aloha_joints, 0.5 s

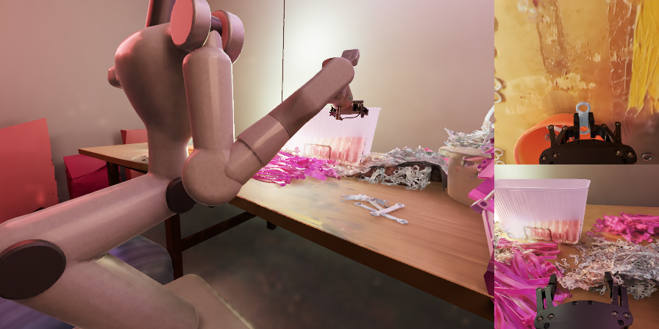R joints -4 10 33 -127 -3 50 52, 461 -310 244, 92 28 -27, 30 -95 2, 70. L joints -86 75 96 -108 -2 26 -79, 350 347 95, 1 -2 -100, -100 7 -1, 13. Camera -311 -681 244, 66 72 -20, 74 -67 0
[-1.505, 1.309, 1.669, -1.878, -0.035, 0.457, -1.375, 0.18, -0.066, 0.166, 0.576, -2.222, -0.049, 0.865, 0.909, 1.00]

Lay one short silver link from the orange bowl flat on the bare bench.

[-1.453, 1.226, 1.757, -1.912, 0.013, 0.415, -1.273, 0.10, -0.066, 0.166, 0.576, -2.222, -0.049, 0.865, 0.909, 1.00]
